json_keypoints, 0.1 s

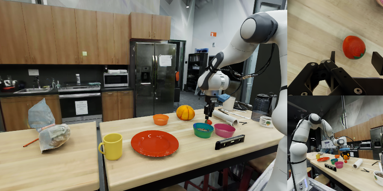R 470 -288 58, 0 0 -100, -18 98 0, 65. Camera -28 661 450, 78 -58 -24, -60 -80 0
{"arm": {"points": [469.9, -288.5, 177.5, 477.8, -330.0, 57.4, 462.5, -246.4, 57.6]}}

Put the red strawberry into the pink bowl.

{"arm": {"points": [466.1, -286.0, 147.9, 473.3, -328.1, 27.8, 457.8, -243.9, 28.0]}}
